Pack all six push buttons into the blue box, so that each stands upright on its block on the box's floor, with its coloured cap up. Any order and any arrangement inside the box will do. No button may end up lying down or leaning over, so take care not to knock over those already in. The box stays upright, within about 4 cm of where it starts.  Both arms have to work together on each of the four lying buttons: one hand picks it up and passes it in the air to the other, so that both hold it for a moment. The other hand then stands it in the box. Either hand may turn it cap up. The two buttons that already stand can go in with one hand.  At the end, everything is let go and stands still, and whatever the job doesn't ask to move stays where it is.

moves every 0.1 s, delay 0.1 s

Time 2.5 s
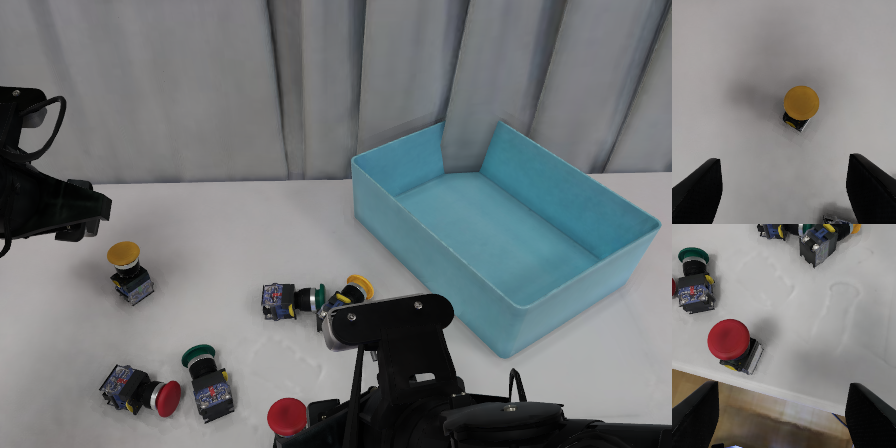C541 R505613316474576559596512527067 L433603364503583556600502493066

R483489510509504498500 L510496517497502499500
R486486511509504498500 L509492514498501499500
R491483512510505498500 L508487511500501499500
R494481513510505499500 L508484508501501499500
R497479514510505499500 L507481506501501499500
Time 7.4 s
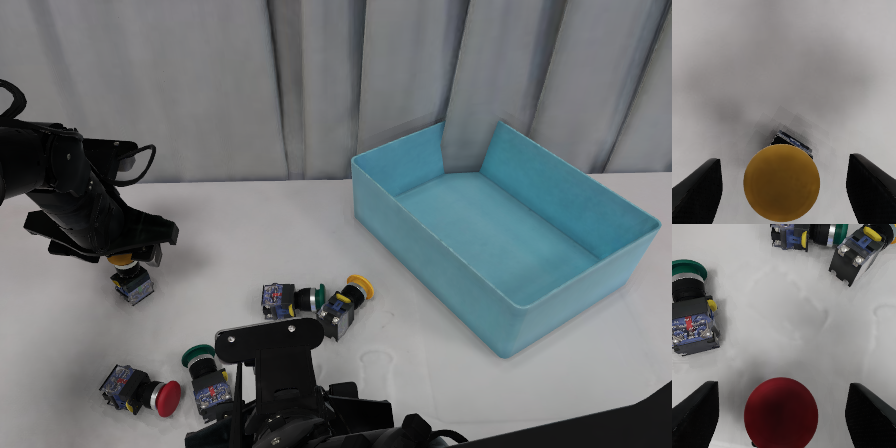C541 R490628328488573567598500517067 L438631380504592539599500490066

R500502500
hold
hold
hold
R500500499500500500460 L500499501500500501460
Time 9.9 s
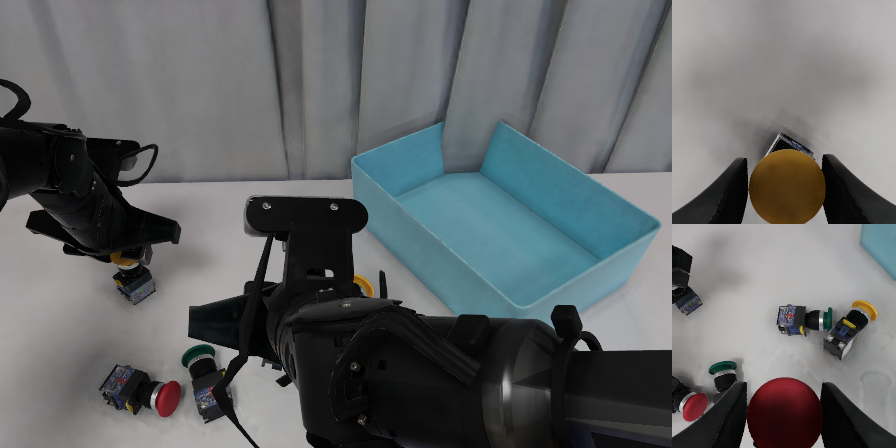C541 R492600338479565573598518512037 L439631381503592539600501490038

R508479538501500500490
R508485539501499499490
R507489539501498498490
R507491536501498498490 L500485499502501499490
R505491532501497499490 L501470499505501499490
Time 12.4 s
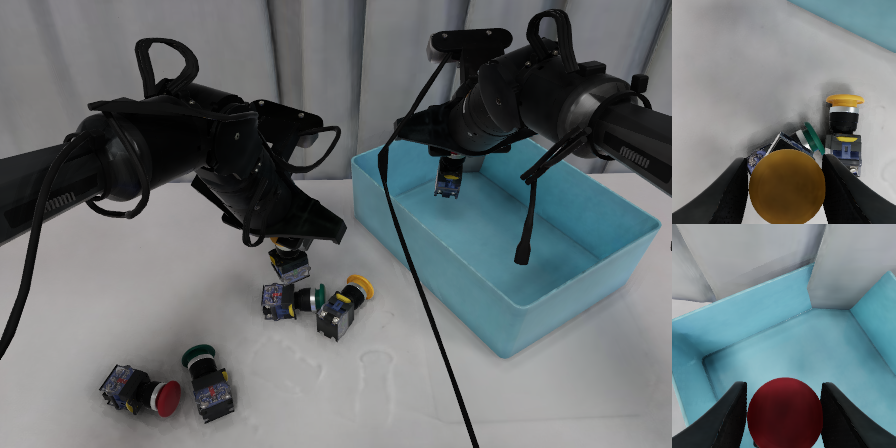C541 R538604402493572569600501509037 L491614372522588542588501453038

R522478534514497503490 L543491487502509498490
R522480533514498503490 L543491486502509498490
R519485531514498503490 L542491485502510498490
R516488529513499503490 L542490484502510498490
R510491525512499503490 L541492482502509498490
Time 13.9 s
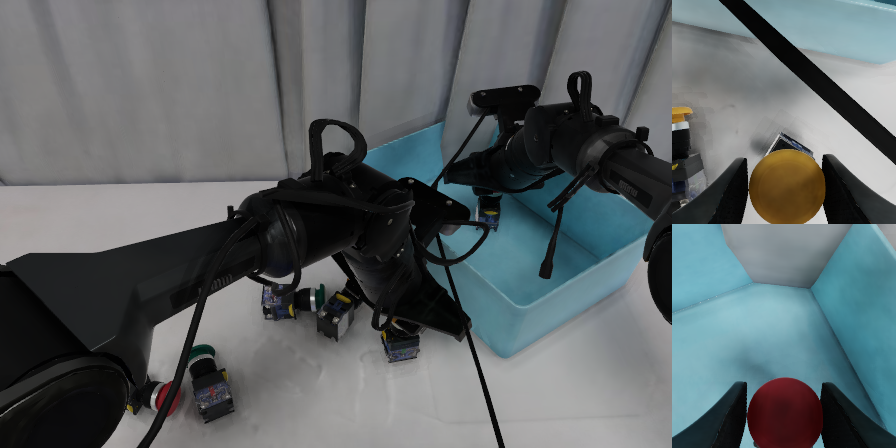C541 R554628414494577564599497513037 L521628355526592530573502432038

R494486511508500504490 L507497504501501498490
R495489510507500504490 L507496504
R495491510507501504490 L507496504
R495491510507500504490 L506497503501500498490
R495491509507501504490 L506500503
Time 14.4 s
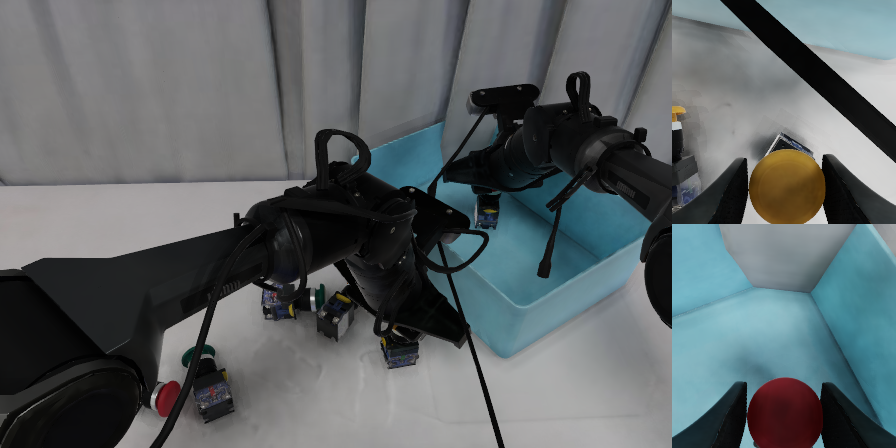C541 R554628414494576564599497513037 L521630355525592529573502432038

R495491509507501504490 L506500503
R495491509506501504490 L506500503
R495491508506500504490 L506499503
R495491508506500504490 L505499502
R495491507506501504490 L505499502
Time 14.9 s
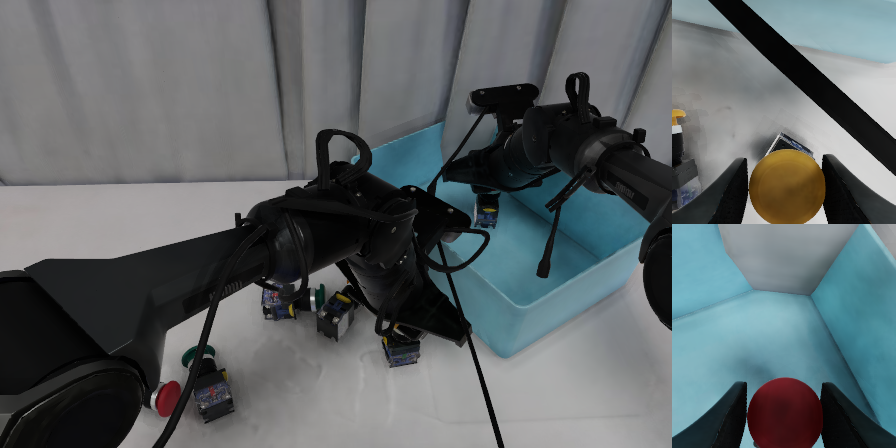C541 R554628415494576565599497513037 L521630356525592529573502432038

R495491507506501503490 L505500502
R496491506505500502490 L504499501
R496492504503500502490 L503500500
R497492503 L502500500
R497493502
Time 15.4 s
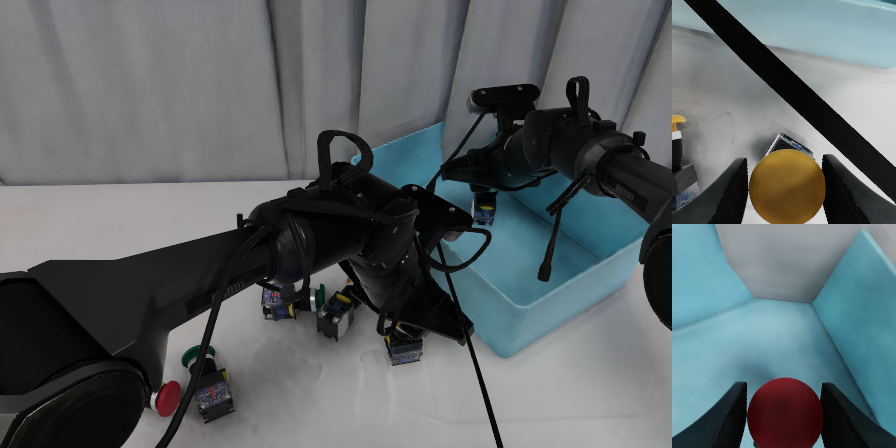C541 R553628416492574567599499512037 L522630356526592530573501432038

R498493502
R498494502
R499494502
R499494502
R499494502
R499495501
R499495501
R500495501
R500495501
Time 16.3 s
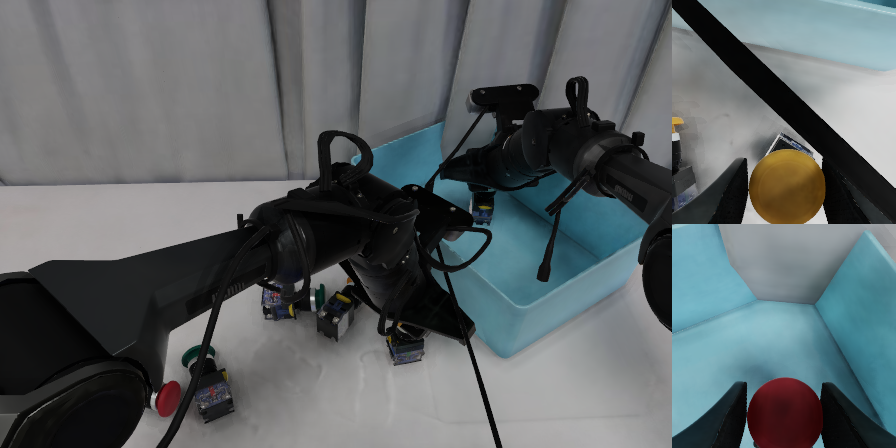C541 R553628416492574567599500512037 L522631356527592530574501432038

R501496501
R501496501
R501496501
R501497501
R501497501
R501497501
R501497501
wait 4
R501502499
R501504499
R501506500
R501507500
R500508500
R500509500
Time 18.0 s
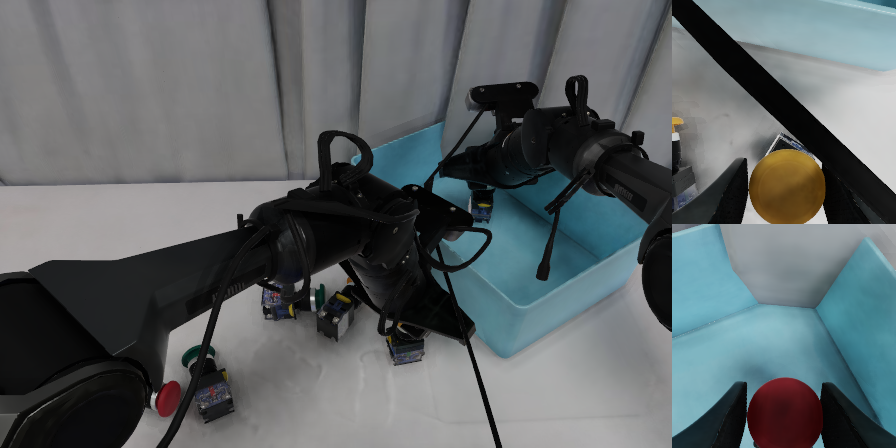C541 R553627417492573568599500512037 L522631356527592530574501432038

R501511499
R500511499
R500511499
R500511499
R500511499
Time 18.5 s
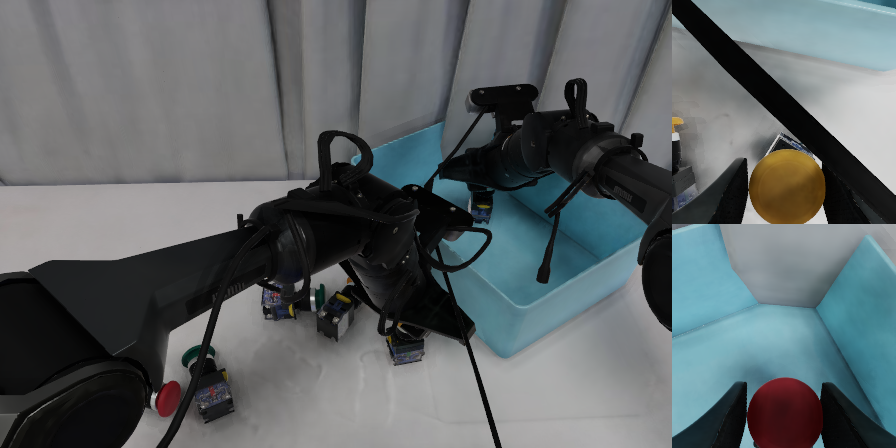C541 R553628417491573568599500512037 L522631356527592530574501432038

R501511499
R501511499
R500511499
R500511499
R501511499
R500510498
R500500500500500500490
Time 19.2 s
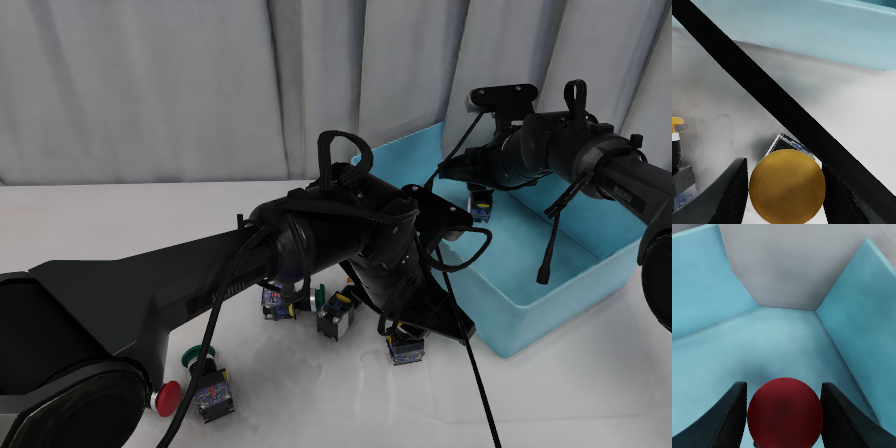C541 R553627417491572569599500512037 L522631356527592530574501432038

hold
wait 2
R500501500500500500529 L500500500499500500529
R500501500500500500529 L500500500499500500529
R500500500500500500524 L500500500499500500524
R500498500500500500506 L500495502501500500506
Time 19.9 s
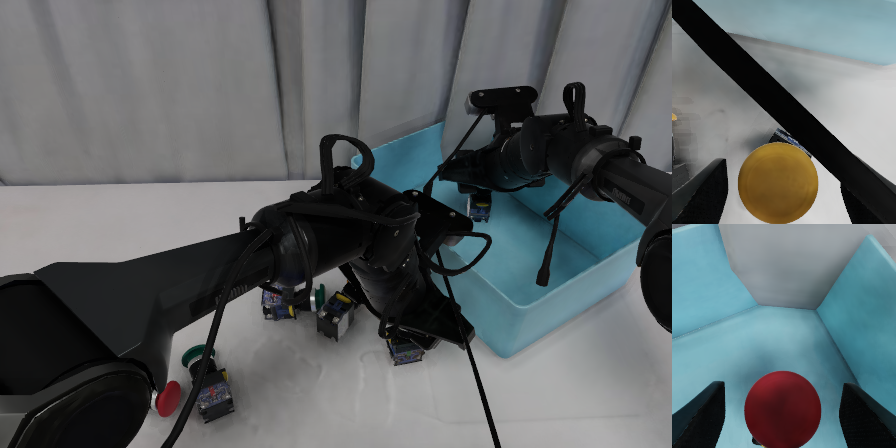C541 R553628417491572569599500512063 L522632355526592528573500432062

R500497500 L501492503
R500497500 L501493503
R500497500 L500494502
R500497500 L500496501
R500498500 L499497501
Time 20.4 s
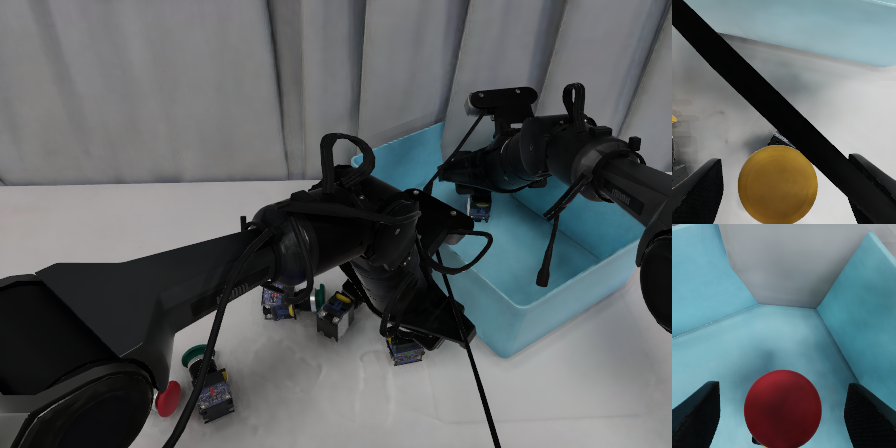C541 R553629417491572569599500512066 L522632356526592528573500432065

R498478498503500501500 L497479502503502498500
R496457495505500501500 L495461503505503497500
R486455487504500501500 L482466509506508499500
R476461480503500502500 L471480514504512502500
R469479473499500502500 L462501517502514506500
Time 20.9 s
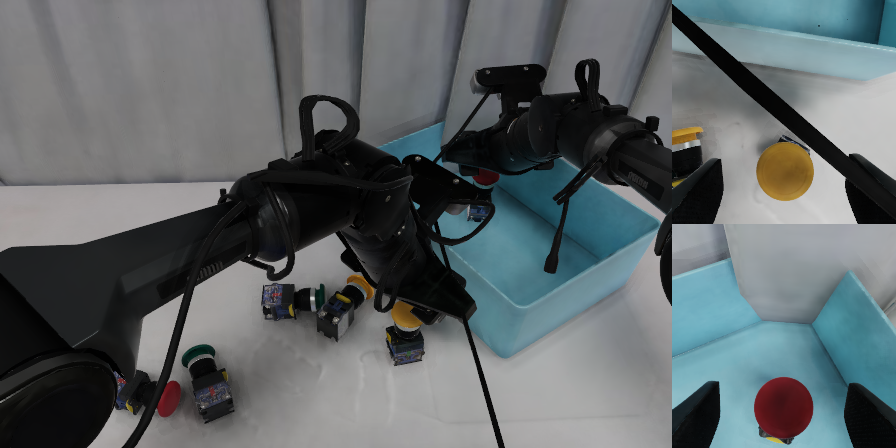C541 R552618415491570571599501512066 L521620357530590532569503427065

R465491469497499501500 L459513518500515507500
R467496468497499501500 L460516515500517507500
R470496467497499501500 L462515514500518506500
R474496467498499501500 L462515512500518505500
R475496466498499501500 L462514511500518504500
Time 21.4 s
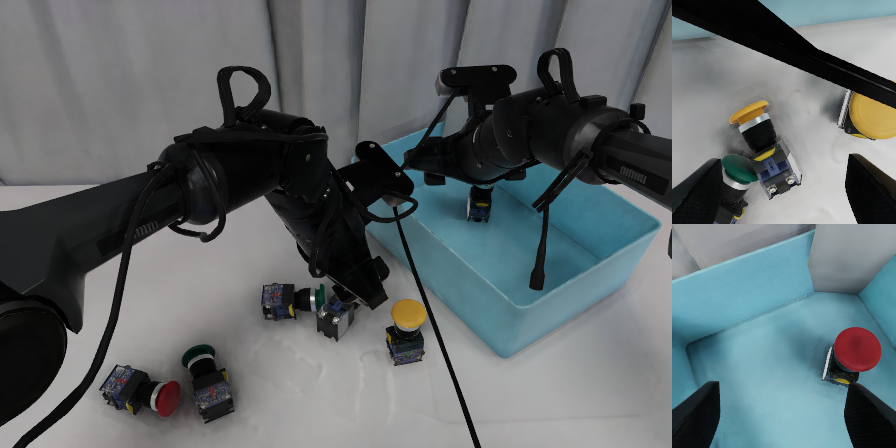C541 R537613399489573567599504512066 L504622365529592527546512412065

R475498465498499500500 L464514509499517503500
R476500464498499500500 L466513508499516502500
R478501463497499500500 L471512505499514501500
R480503462497499500500 L475513502499512501500
R483505461497498499500 L480512500498510500500
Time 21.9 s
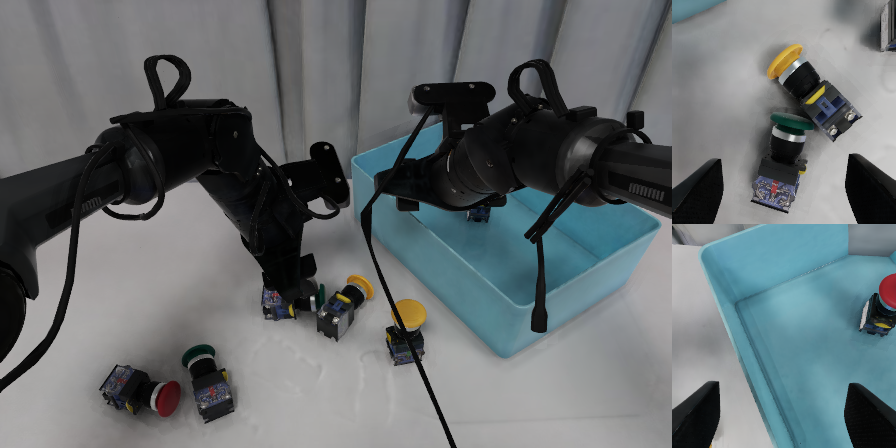C541 R529611385487575565599506512066 L491625370531592524525516405065

R484507460497498499500 L483510499498508499500
R486509460497498498500 L487509498497507499500
R488510459497498498500 L488509497497505499500
R490511460497498498500 L490509497497504498500
R492513460497498498500 L491509497496503498500
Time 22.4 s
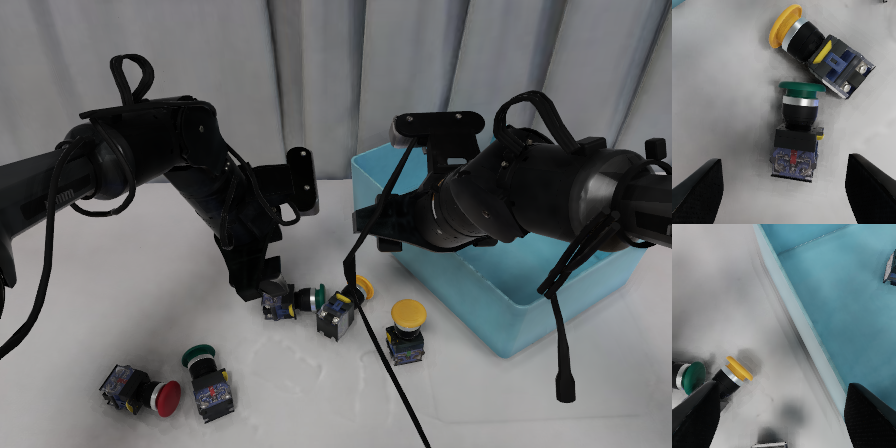C541 R523610368486577562599507514066 L485626372532592522512519403065

R494515465496498498500 L492509497496503498500
R496518469496498497500 L492509496496503498500
R498520475496498496500 L493509496497503497500
R500521479496499496500 L493509496496502497500
R501523484496499495500 L495509496496501497500
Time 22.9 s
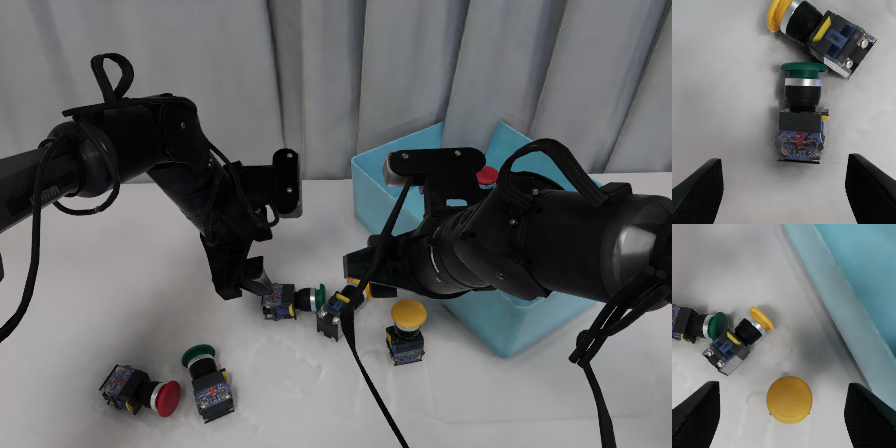C541 R521611355484578560599509515066 L481626372533592521505520402065

R501523488496499495500 L498507496496499497500
R502524491495498495500 L500508495495499498500
R502524493495498494500 L501508494495498498500
R502521495496499494500 L501507494495498497500
R502523495495499494500 L501507495495498497500
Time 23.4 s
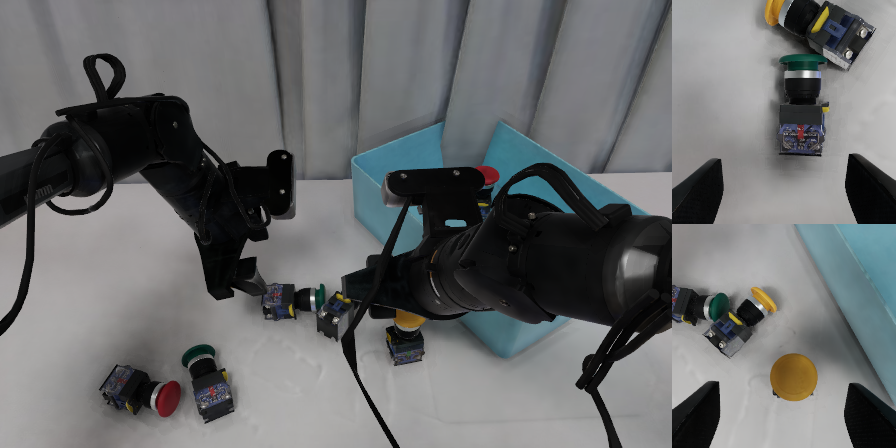C541 R520613351484579559599509515066 L480626372534592520504520402065

R503526496495499494500 L501507495496498498500
R504528496494499493500 L500507496497499499500
R505531496494499493500 L500506497
R504529497494499493500 L500504498
R504526497495499494500 L500502499
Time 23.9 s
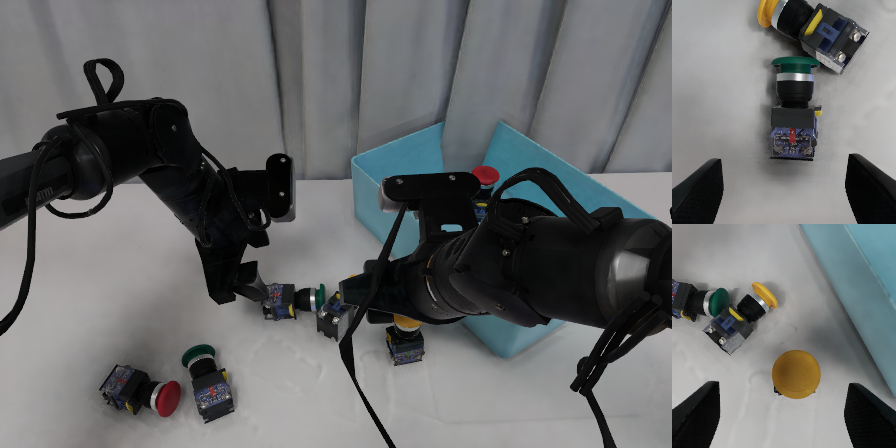C541 R520614351485580558599508515066 L480628371535592518505517402065

R504523497495499494500
R504522497496499494500
R504522497496499494500
R504522497496499494500
R504518497496499495500
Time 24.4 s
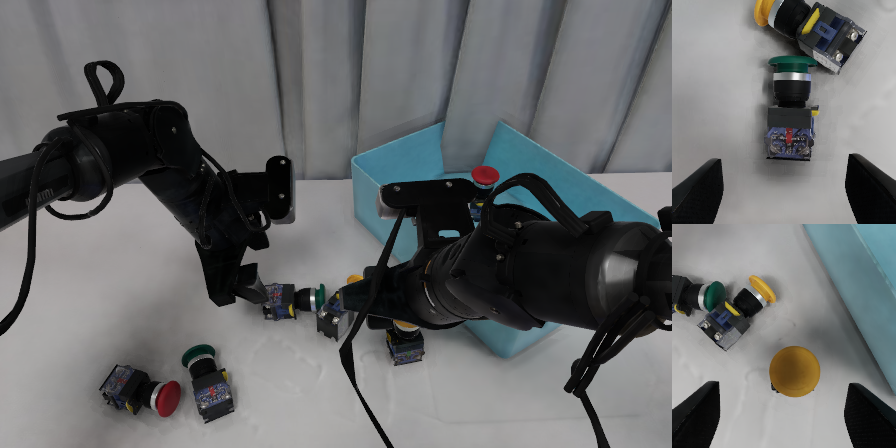C541 R520617351486581557599506515066 L480628371535592517505517402065

R503511497497500497500
R503506498
R502503498
R502502499
R501501499
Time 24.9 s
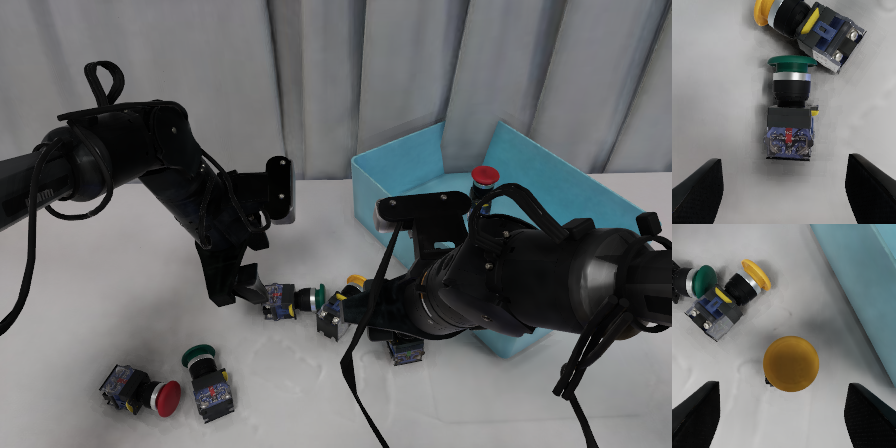C541 R521620350488583555599504515066 L480628371535592517505517402065

hold
hold
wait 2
R500504503 L502507501499501500500
R500508507499501499500 L505515502
R500511509 L506520503498502501500
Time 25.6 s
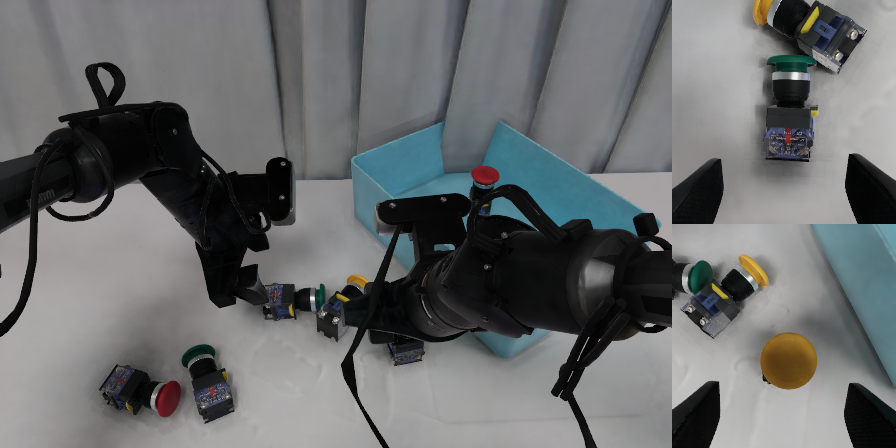C541 R521622350489584554599503515066 L480630371535592517506516401065

R499509512499501499500 L507519504499503501500
R500506513 L508514504500503500500
R501504513500502500500 L508511503500504500500
R502503511 L509508503501504500500
R502502510 L509506502501504500500
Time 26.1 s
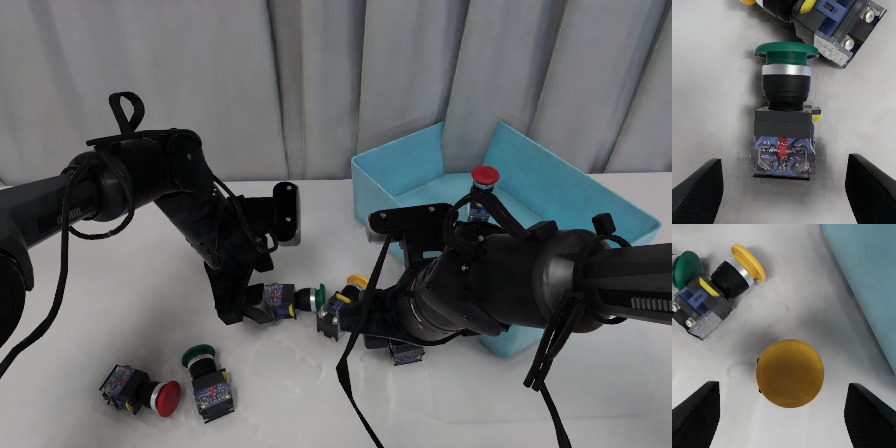C541 R521627353491585551599501515066 L481639372534593513505512401065

R502501509 L509505501501504500500
R501501509500501500500 L509504501501504500500
R501500510 L508503501501504500500
R501500510 L508503501501504500500
R502500509500502501500 L508503501501503500500
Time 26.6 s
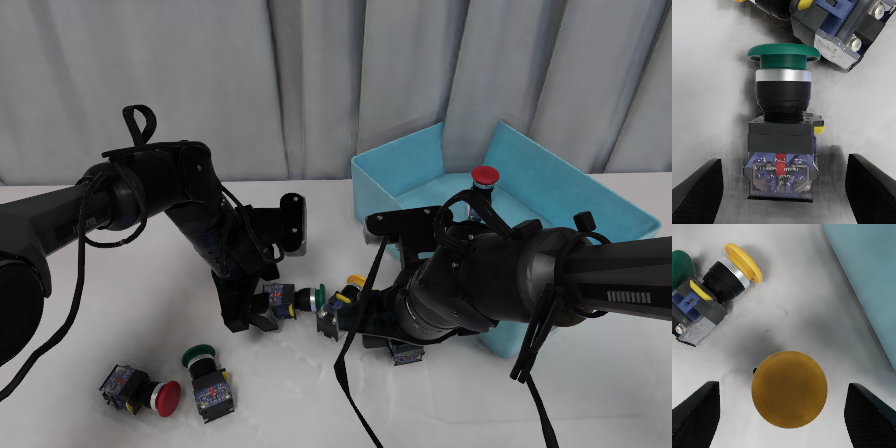C541 R521630355492586550599500515066 L482643372534593512504511401065

R502500509 L508503501501503500500
R501498508 L507500501501503500500
R502496506 L506497501501503500500
R502494505 L506495501502503500500
R502494505 L505495500501503500500
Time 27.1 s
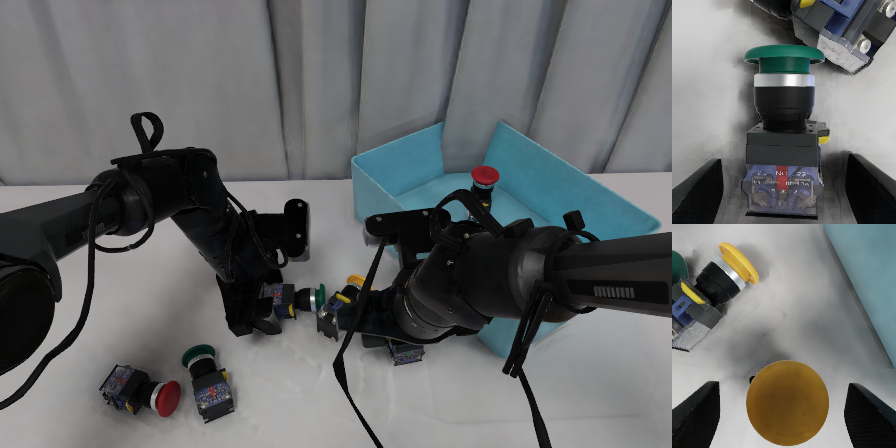C541 R521632356493587549599500514066 L483645373534593511503511401065

R502494505 L505495499501503500500
R502494505 L505495499501503500500
R501495504 L504496498
R500496503 L502497498
R500497501 L501498499
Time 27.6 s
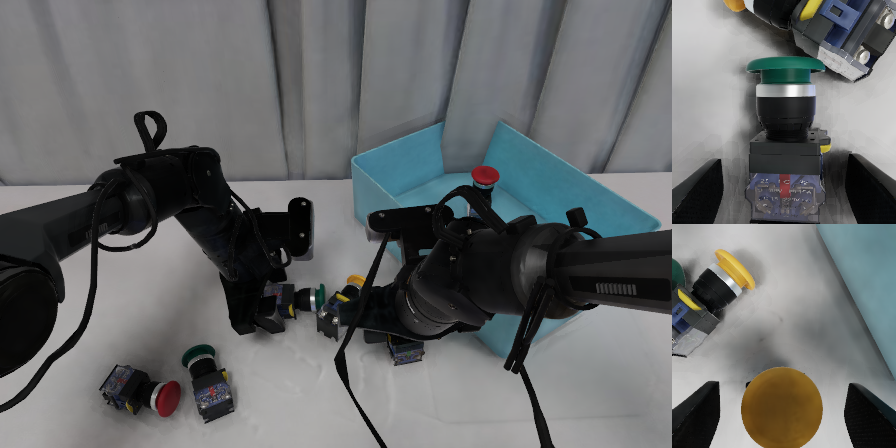C541 R521631357493586550599501513066 L484644373534593511501512401065

R500497501 L500498499
R500498500
R500498500
R500498500
hold
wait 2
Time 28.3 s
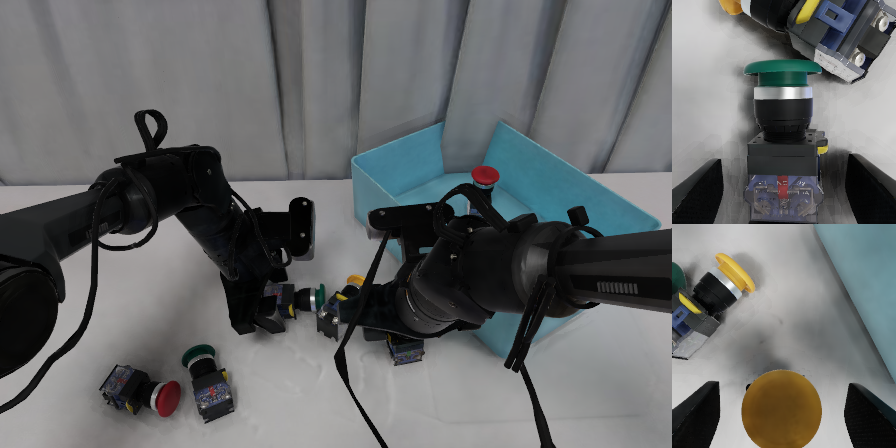C541 R521631357492586550599501513066 L484644373534593511501512401065

hold
hold
hold
hold
R500501500500500499460 L500501500500500500460
R500500500500500499460 L500501500500500500460
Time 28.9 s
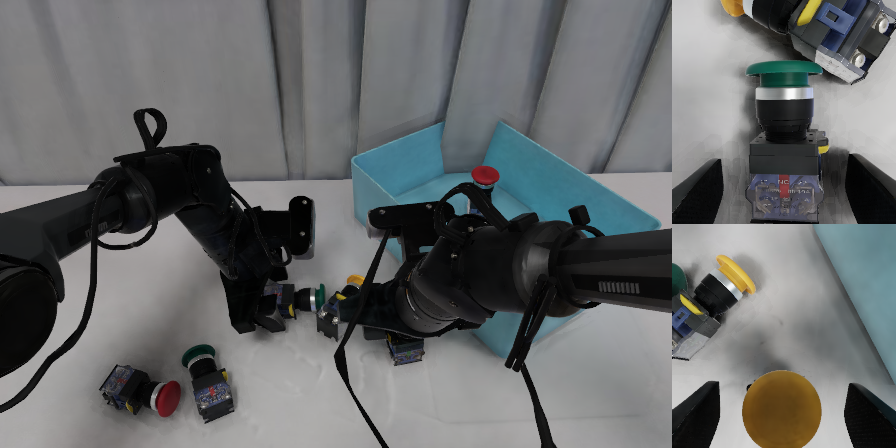C541 R521630357492586550599501513059 L484643373534593511501512401058

R500500500500500499460 L500501500500500500460
R500500500500500499463 L500501500500500500464
R499500500500500499463 L500501500500500500464
R499500500500500500463 L500501500500500500464
hold
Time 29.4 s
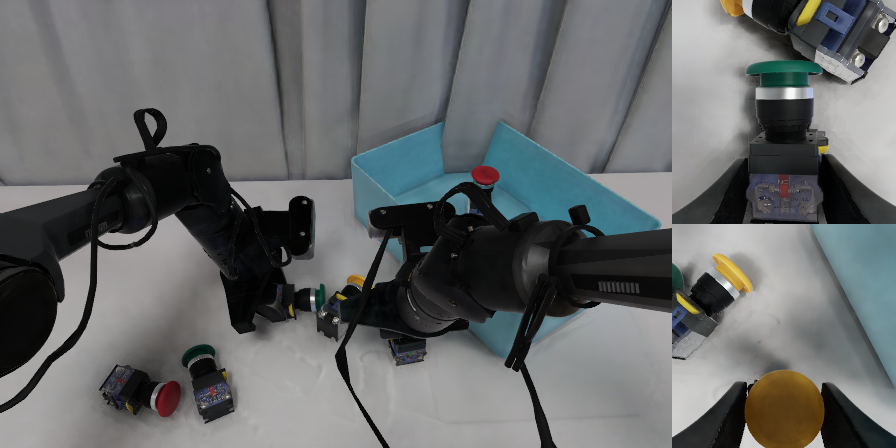C541 R522630357493586550599500513038 L484643373534593511501512401037

R498500500
R498480500504499503490 L498488499501500499490
R498459500509499505490 L496476498503499498490
R499441503512499507490 L501466499502497493490
R500433507514500508490 L506459503502496488490
R502443514512499506490 L509465505501495486490
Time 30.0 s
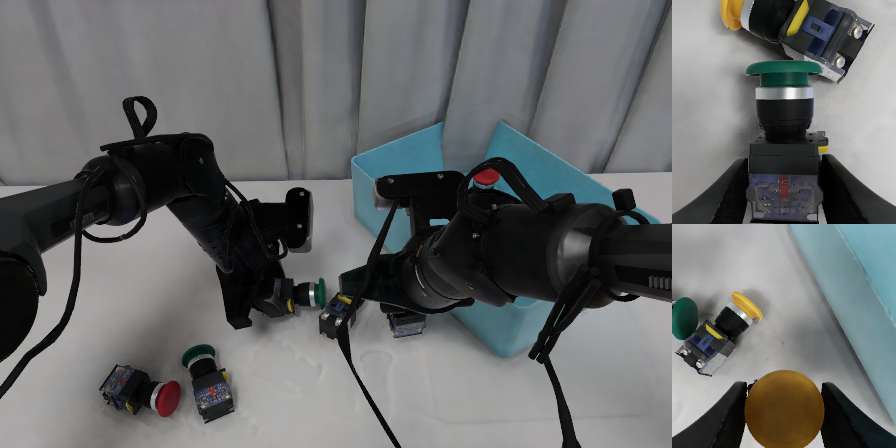C541 R521617358489581558599505513038 L485637371537592512501513401037

R505452520509500504490 L508474504499495487490
R506460524507500502490 L507481504498496488490
R507466528506500501490 L509480504498496486490
R508469533505499500490 L512476506498496484490
R509477538504498499490 L513471507499496482490
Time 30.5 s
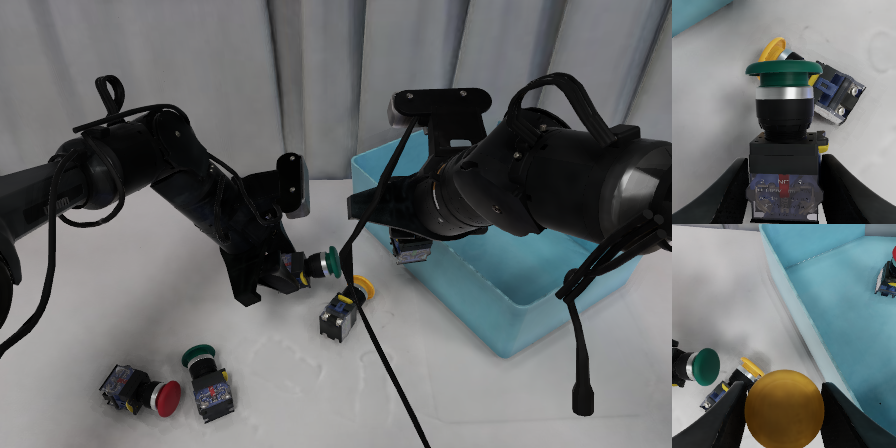C541 R523597368486573567599506513037 L490628372553584513509510401037

R510485540502497497490 L513468508499496482490
R511493541501496497490 L513464509500496481490
R511495542501496497490 L513461510500496481490
R512499542501495497490 L511460511500496481490
R513500542501494498490 L510460510500496481490
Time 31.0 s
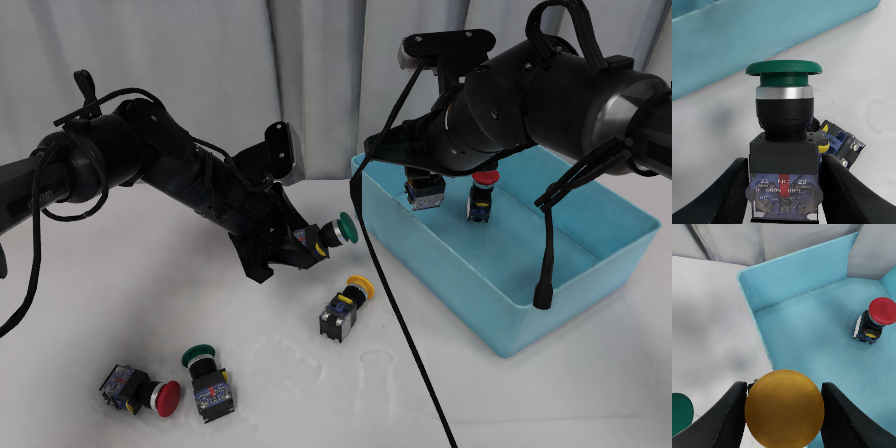C541 R527595382488574566599501517037 L494620374568572515516506401037

R514504541500493498490 L508461510501496482490
R514507540500492499490 L507463509501497483490
R513512535500492499490 L506465508501498485490
R513516532500492500490 L505466507501498486490
R510521526500493500490 L504467507501498487490
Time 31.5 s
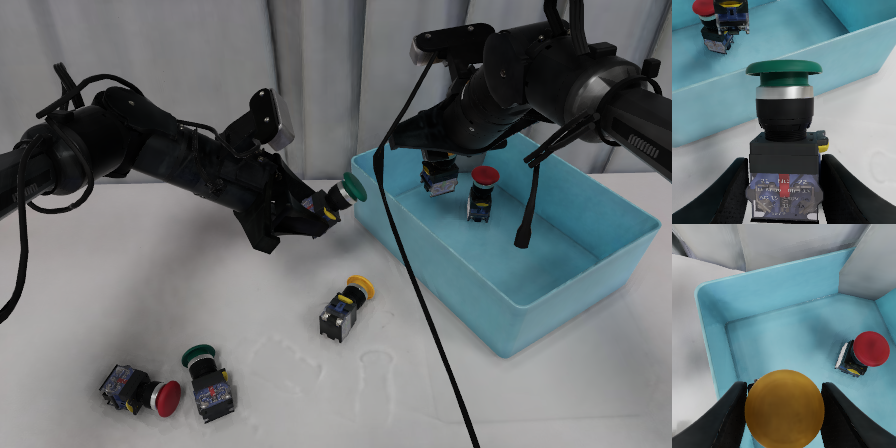C541 R534605398486579559596497527037 L497610377579559519521503402037

R508523522500494501490 L503468506501498487490
R504522516499496502490 L502472505501499489490
R501520512499497502490 L502477503501500492490
R500515509500499503490 L501481502501500494490
R499511508500500503490 L502483501501500494490
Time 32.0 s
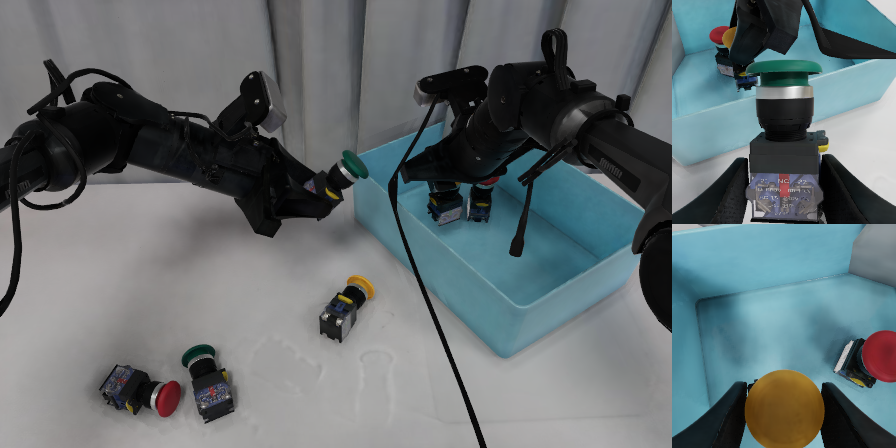C541 R537620402485584552594497533037 L498606379582553521524502403037

R499505508501500503490 L501483501501500494490
R499501507502500503490 L501484501501500494490
R499498506502501503490 L501487501500500496490
R499496507502501504490 L501492500
R498494507503501504490 L500495500
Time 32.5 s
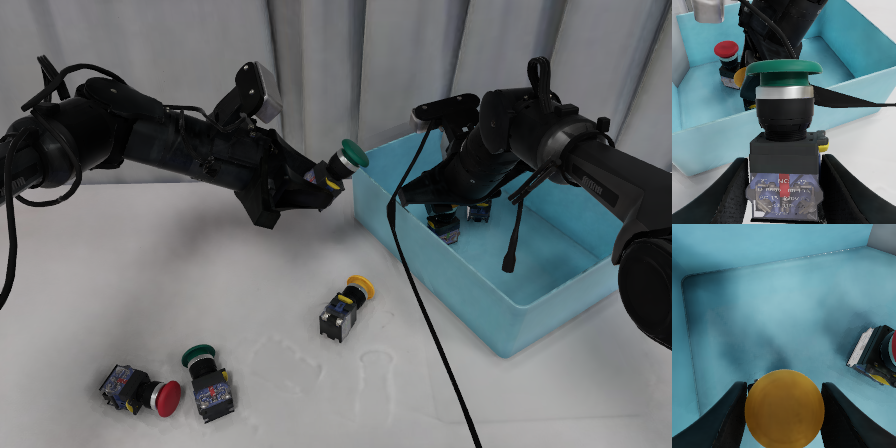C541 R537629403485587548594497534037 L498602379584549521523502403037

R499493506503501504490 L500498500
R499494506502501504490
R499496506502501503490
R499499505501501503490
R499501503501501503490
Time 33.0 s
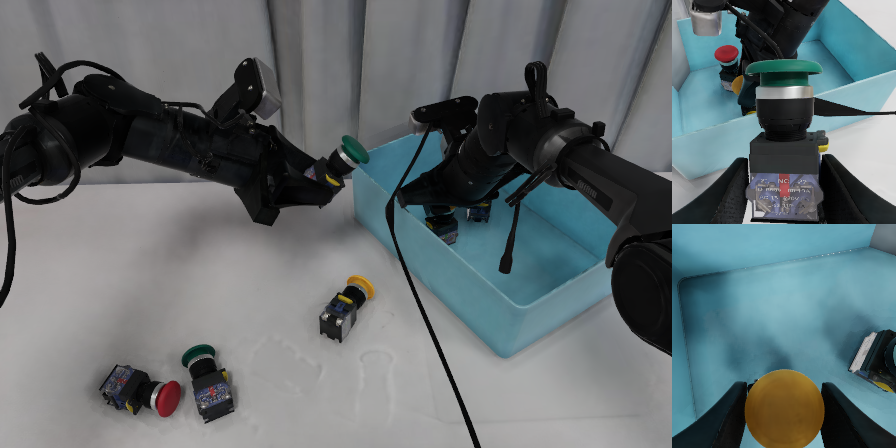C541 R537630404485586548594497534037 L498602379585549521523502403037

R499501502501501503490
hold
hold
hold
hold
hold
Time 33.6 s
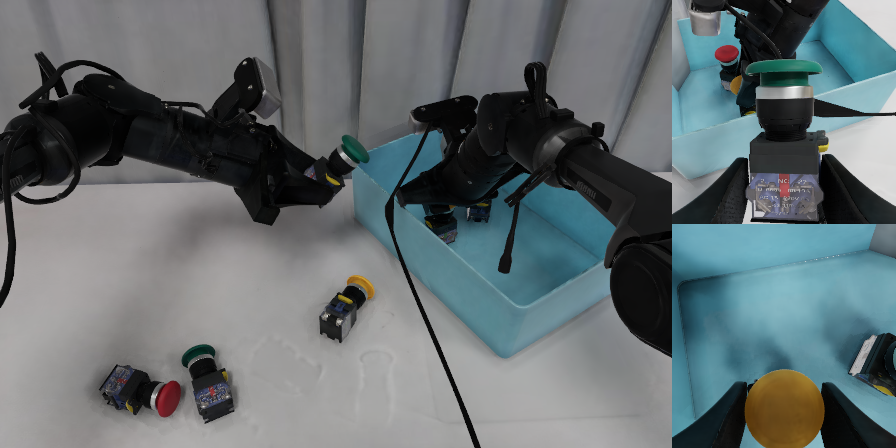C541 R536630404484586549594498534037 L498602379585549521524501403037

hold
hold
hold
hold
hold
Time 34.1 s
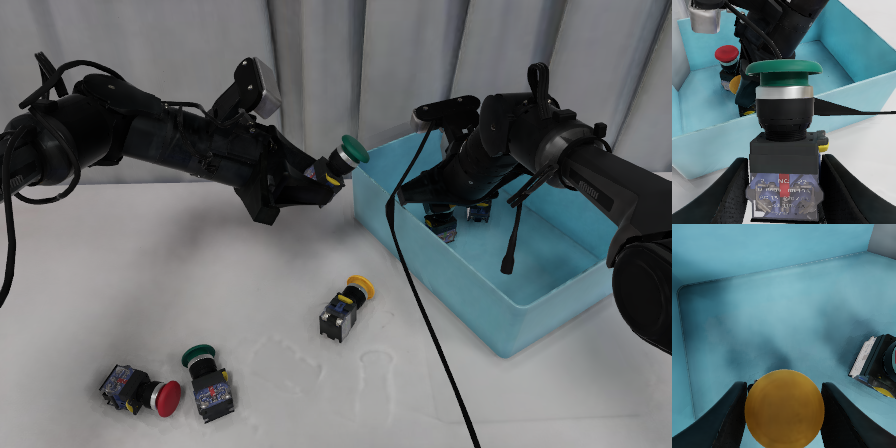C541 R537630404484585549594499533037 L498602379585549521524501403037

hold
R500501500499499500540
R500501499499500500540
R500500500500500500534
R499492501501500501515
R499489502
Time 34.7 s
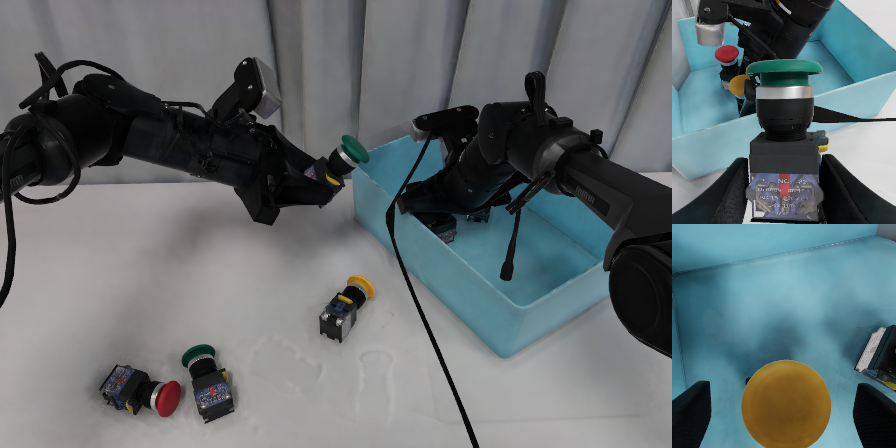C541 R537633404484587547594500533076 L498602379585549521524501403037

R498490502
R498490502
R498491502
R499493501
R499496501
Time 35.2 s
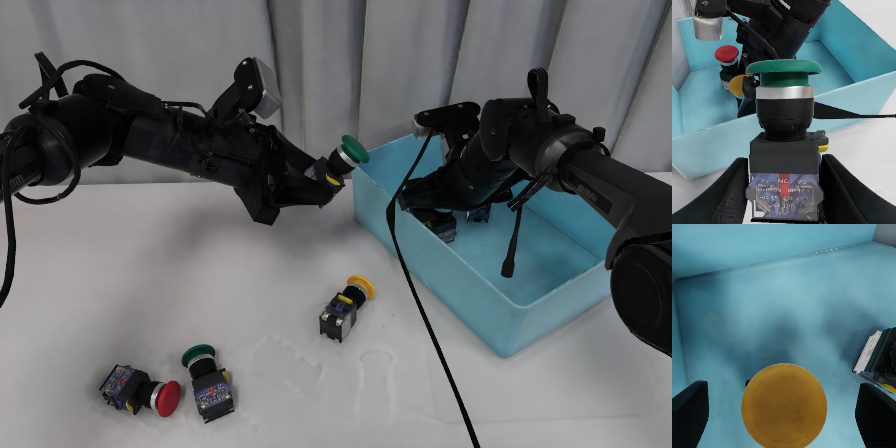C541 R537631404483586548594500533078 L498602379585549521524501403037

R499479499503500501500
R498461497505500503500
R492452489502502510500
R486453483499503516500
R483464478494504520500
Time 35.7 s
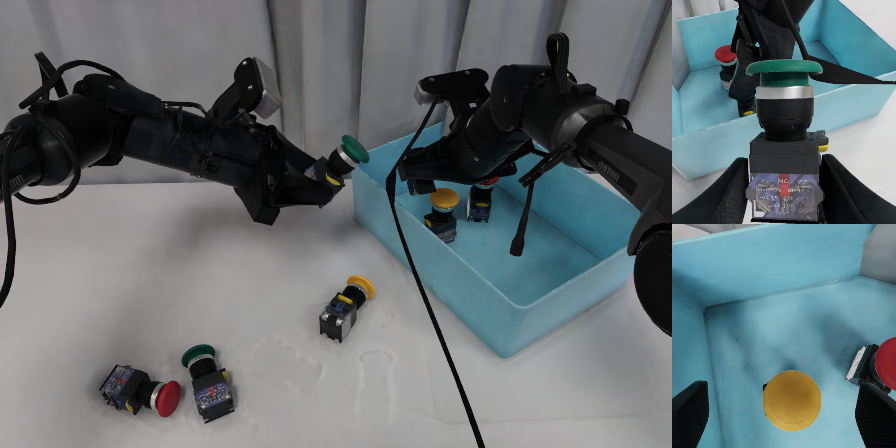C541 R534617403478582552594505532078 L498602379585549521524501403037

R483474476491504522500
R482477476490503523500
R481476476490503523500
R479474476490502523500
R478472475490501524500
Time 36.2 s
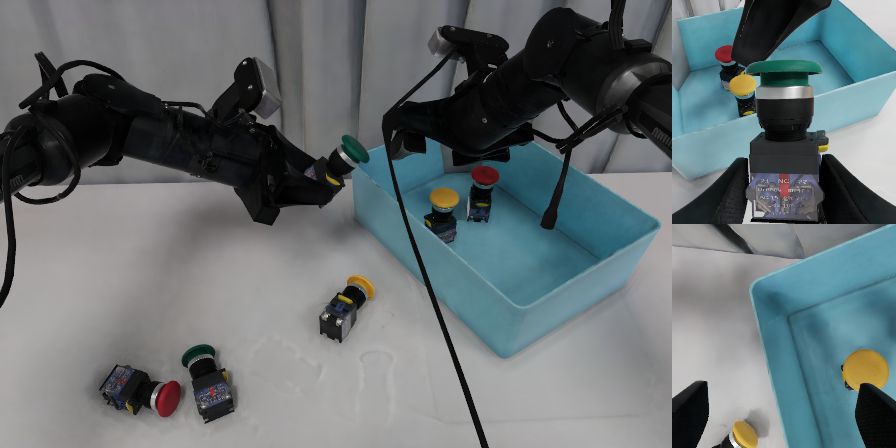C541 R527602394457577547590534527078 L498602379585549521524501403037

R476472475489500525500
R474472475489499525500
R473478477489498522500
R473484480490497520500
R473496485490497516500
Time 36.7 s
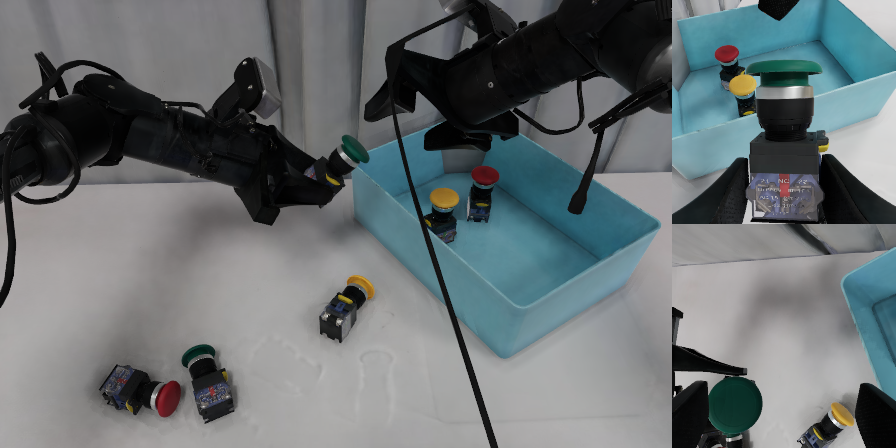C541 R517586385434564540575563523078 L498602379585549521524501403037

R473506489491496512500
R475513492492496508500
R477519494492496505500
R480521497493496504500
R483520498493497504500
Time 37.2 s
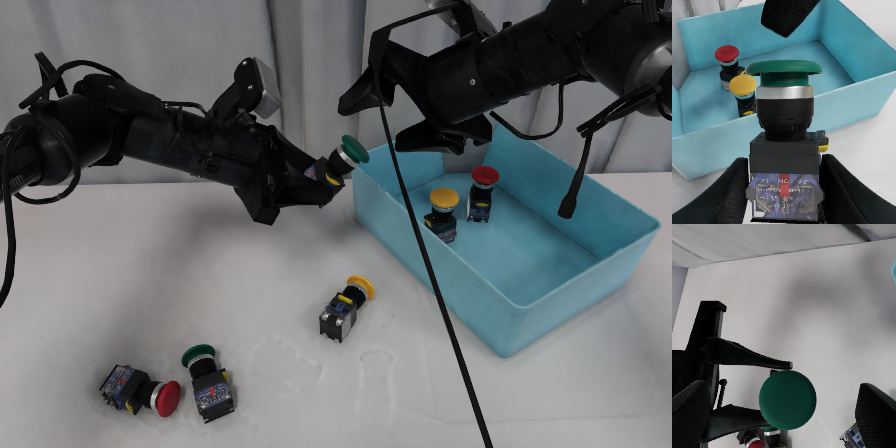C541 R510586383429561536570568523078 L498602379585549521524501403037

R485519498493497504500
R485517497494497504500
R485516497494497504500
R485515497494497504500
R486515497494497504500
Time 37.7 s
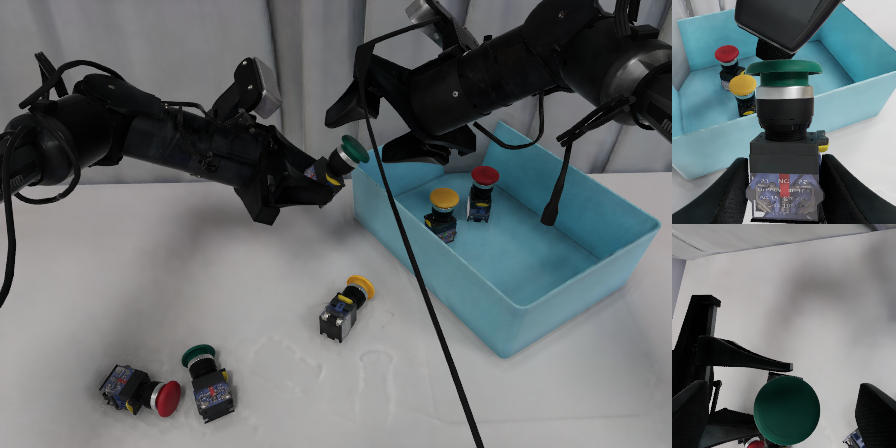C541 R507590383428561534569568523078 L498602379585549521524501403037

R486515496494497504500
R488513496494497504500
R490512496494498504500
R491510495494498504500
R491510495494498504500
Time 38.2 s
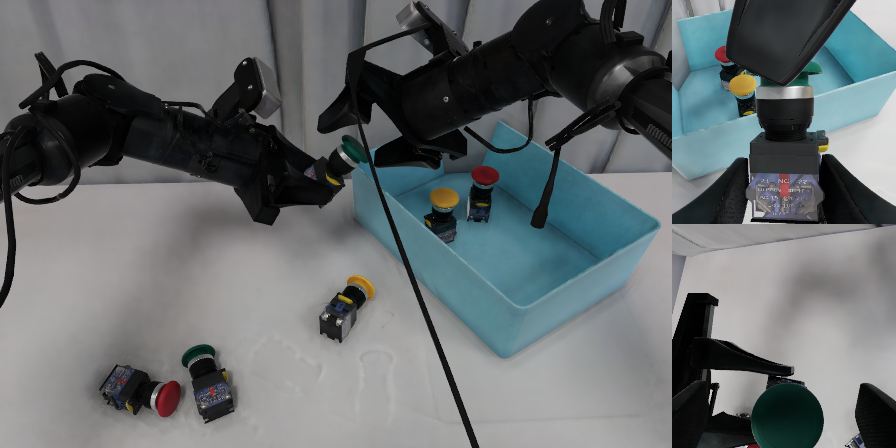C541 R506591384428561532569569523078 L498602379585549521524501403037

R492510495494498503500
R492510495494498504500
R493508496495499503500
R496505497497499502500
R498503498
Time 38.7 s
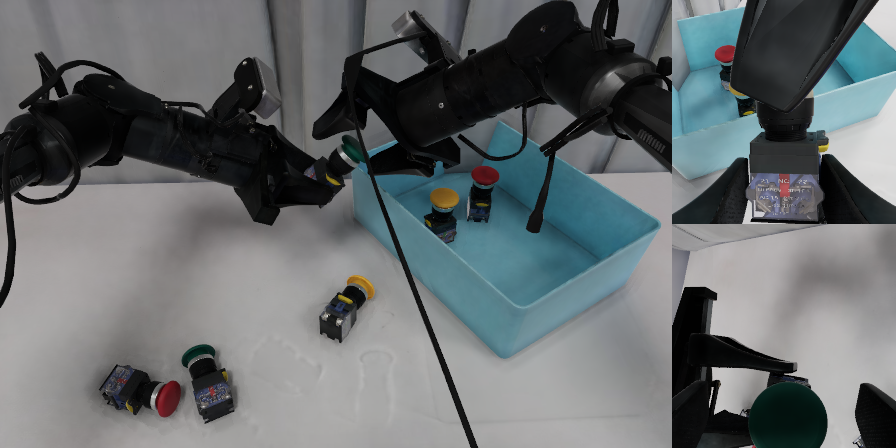C541 R504593383426561529567571521078 L498602379585549521524501403037

hold
hold
hold
hold
R500500500500500500460
R500500500500500500460
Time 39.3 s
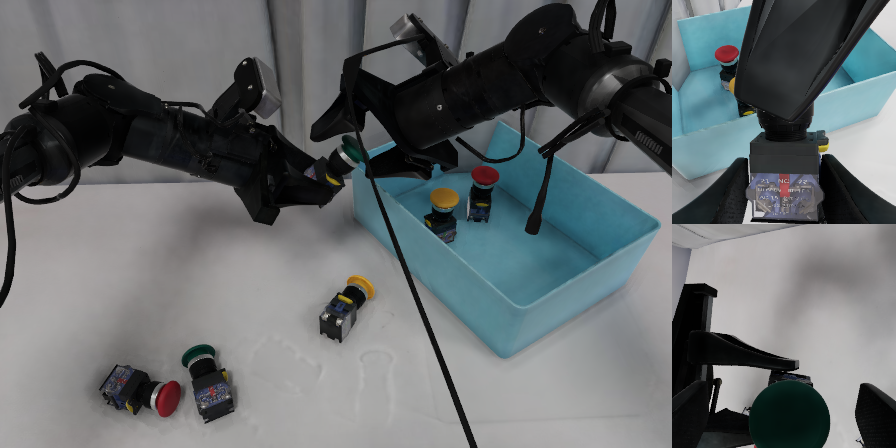C541 R503594382426561528566572521071 L498602379585549521524501403037

R500500500500500500460
R500500500500500500460
R499499500500500500464
R499499500500500500464
R499499500500500500464
